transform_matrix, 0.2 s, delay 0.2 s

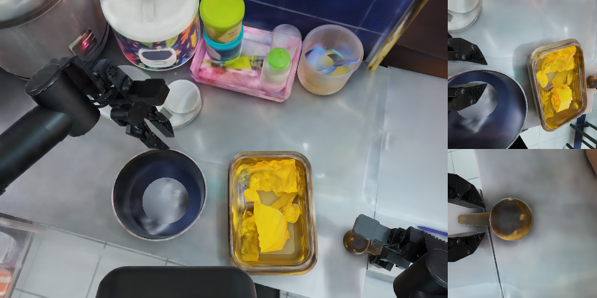R 217 -456 14, 0 0 -100, 93 -38 0, 37. L 430 118 196, -24 -46 -85, -96 24 15, 29. Camera 141 -48 1115, 29 2 -96, 8 -100 0
right matrix: 0.376 0.927 0.001 0.217 0.927 -0.376 0.003 -0.456 0.003 -0.001 -1.000 0.014; gripper: 0.037
left matrix: -0.136 -0.960 -0.244 0.430 -0.856 0.238 -0.460 0.118 0.499 0.147 -0.854 0.196; gripper: 0.029

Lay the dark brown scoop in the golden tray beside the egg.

right matrix: 0.376 0.927 0.001 0.218 0.927 -0.376 0.003 -0.456 0.004 0.000 -1.000 0.013; gripper: 0.014
left matrix: -0.136 -0.960 -0.245 0.430 -0.855 0.238 -0.460 0.118 0.500 0.147 -0.853 0.195; gripper: 0.030
